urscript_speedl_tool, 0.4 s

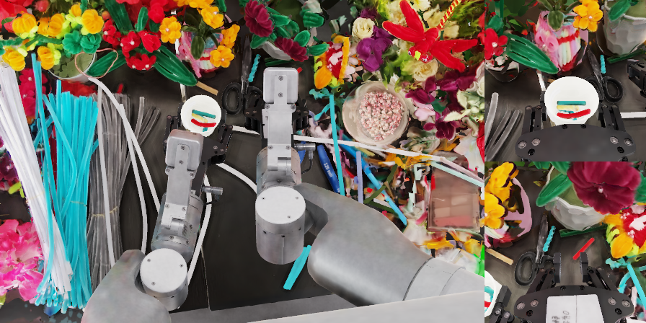R 49 982 296, 1 56 83, 100 -3 1, 23. L -60 995 264, 15 31 94, 99 0 -16, 54. Camera 1035, 0 98 20, 100 0 0

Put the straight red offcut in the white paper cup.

speedl(in_tool([-0.012, 0.021, 0.014, -0.12, 0.11, 0.14]), a=5) # right
rq_move(170) # right
speedl(in_tool([0.000, 0.000, 0.000, 0.00, 0.00, 0.00]), a=5) # left
rq_move(62) # left
